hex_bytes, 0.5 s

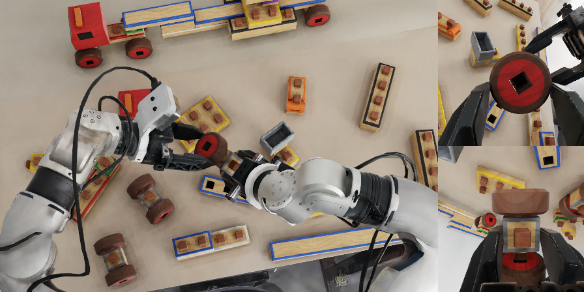R 22 788 231, -43 75 50, -58 20 -79, 31. L -24 761 248, 88 47 3, 22 -37 -90, 51. Camera 929, 0 95 32, 100 0 0

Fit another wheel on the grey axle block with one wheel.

7FF7FB80480680580CFFF7DF7F9834800800800E59
